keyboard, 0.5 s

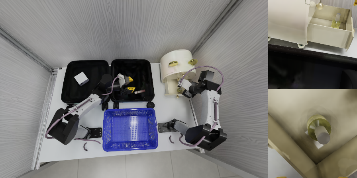R 396 737 216, -1 97 23, 54 -18 82, 36. L 14 697 243, 95 22 21, 24 -12 -96, 55. Camera 881, 3 96 29, 100 -4 0

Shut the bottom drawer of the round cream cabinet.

R> a10 f29 s50 i15 e34 j17
